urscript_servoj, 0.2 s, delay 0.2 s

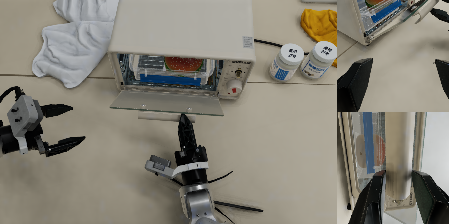R joints -36 -24 62 -6 -53 55 -18, 353 -38 94, 97 20 15, -15 1 99, 28. L joints -35 68 -9 15 -45 18 -62, 331 182 115, 45 -81 -37, -87 -49 2, 70. Camera 92 -13 654, 45 1 -89, 3 -100 0
servoj([-0.6301, -0.4243, 1.0888, -0.1114, -0.9166, 0.9648, -0.3069]) # right
rq_move(167) # right
servoj([-0.6089, 1.1836, -0.1559, 0.2547, -0.7932, 0.3228, -1.0888]) # left
rq_move(37) # left

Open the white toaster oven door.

servoj([-0.6123, -0.4222, 1.1103, -0.1157, -0.9230, 0.9711, -0.3041]) # right
rq_move(214) # right
rq_move(38) # left
